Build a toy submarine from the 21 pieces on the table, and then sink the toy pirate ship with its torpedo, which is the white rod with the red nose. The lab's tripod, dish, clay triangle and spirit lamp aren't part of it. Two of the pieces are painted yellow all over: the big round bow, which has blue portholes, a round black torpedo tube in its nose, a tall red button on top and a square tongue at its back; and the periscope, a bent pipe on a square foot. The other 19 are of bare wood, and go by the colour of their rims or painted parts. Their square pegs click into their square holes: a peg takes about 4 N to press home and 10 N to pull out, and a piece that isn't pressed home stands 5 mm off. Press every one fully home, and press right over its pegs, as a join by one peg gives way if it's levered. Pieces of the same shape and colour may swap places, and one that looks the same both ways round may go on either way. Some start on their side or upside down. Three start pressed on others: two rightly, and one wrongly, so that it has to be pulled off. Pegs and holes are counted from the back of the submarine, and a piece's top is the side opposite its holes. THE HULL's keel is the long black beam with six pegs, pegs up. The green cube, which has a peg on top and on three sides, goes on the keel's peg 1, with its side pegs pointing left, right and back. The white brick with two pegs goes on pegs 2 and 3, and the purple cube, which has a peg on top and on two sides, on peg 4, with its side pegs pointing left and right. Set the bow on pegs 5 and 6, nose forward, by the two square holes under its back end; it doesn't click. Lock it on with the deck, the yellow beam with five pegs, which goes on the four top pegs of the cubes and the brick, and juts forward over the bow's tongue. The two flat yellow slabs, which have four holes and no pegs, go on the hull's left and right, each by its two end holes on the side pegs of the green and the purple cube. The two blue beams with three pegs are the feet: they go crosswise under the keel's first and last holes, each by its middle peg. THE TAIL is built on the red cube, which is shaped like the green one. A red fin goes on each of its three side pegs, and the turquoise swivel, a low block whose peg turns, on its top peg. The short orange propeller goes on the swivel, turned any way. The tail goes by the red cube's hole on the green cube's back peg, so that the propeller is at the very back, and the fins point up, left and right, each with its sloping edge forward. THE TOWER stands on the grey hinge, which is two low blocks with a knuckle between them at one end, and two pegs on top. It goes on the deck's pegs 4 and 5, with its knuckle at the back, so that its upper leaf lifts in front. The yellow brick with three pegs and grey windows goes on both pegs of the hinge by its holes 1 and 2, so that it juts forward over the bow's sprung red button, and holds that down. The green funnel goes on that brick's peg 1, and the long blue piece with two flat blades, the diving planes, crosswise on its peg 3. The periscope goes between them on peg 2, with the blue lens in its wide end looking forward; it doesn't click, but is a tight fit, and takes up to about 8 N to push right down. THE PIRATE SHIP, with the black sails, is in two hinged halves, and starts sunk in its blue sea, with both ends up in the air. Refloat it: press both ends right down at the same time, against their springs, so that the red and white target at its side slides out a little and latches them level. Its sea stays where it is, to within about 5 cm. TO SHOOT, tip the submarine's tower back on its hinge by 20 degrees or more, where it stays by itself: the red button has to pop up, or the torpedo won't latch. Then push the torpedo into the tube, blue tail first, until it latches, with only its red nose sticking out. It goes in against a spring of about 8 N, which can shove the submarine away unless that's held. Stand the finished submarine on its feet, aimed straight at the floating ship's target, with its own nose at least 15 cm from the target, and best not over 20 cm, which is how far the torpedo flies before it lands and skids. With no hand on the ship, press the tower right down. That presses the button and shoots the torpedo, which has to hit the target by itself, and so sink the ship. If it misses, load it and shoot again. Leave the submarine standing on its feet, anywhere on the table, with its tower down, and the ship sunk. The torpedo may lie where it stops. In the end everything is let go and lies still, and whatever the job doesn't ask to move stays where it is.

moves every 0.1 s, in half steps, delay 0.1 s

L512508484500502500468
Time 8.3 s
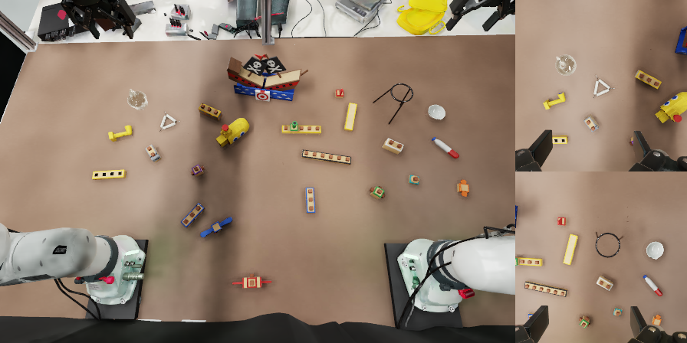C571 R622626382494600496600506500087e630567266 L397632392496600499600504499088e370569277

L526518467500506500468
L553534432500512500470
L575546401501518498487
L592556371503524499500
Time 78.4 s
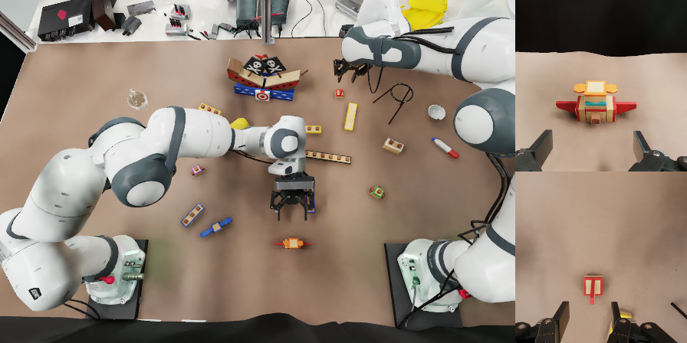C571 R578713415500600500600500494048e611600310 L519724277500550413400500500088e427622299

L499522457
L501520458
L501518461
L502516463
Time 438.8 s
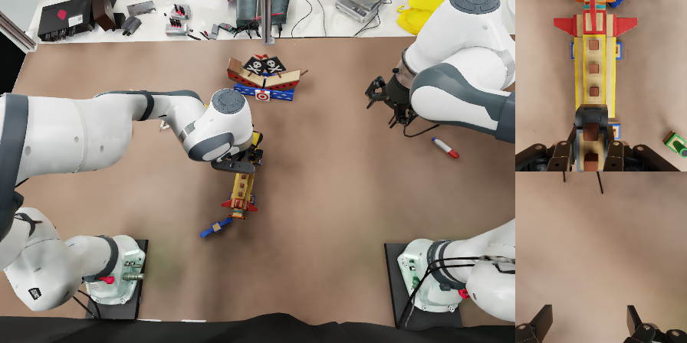C571 R581666346500600500566500424081e638565245 L478704328499600499401500517032e394573274

L508530510
L510528511
L510524511
L511522512
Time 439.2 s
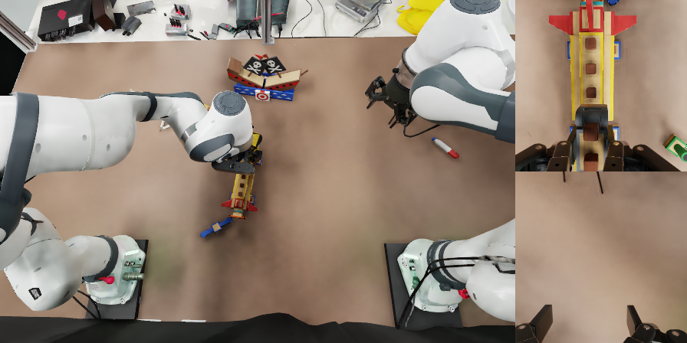C571 R582666346500600500566500424081e638565245 L478707328499600498401499517032e395574276

L511520512
L511518512
L511516512
L511516512
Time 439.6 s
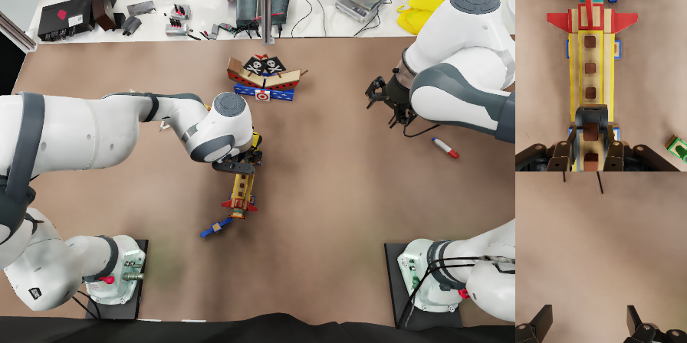C571 R582666346500600500566500424081e638565245 L478709328499600498401499517032e396574276

L512516510
L512514510
L512514510
L511514509
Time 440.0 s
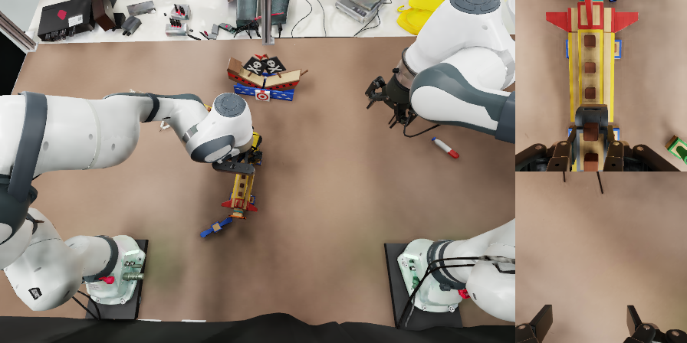C571 R582666346500600500566500424081e638565245 L478709328499600498401499517032e396574277

L511514509
L509514508
L507512507
L503508507
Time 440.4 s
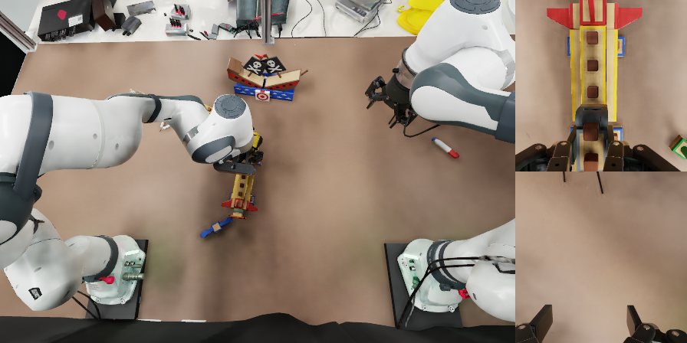C571 R582666346500600500566500424081e638565245 L479711329500600499401500517032e397575277

L501504506
L501502506
L500500504
L500502504
L500502504
L500504504
L500504504
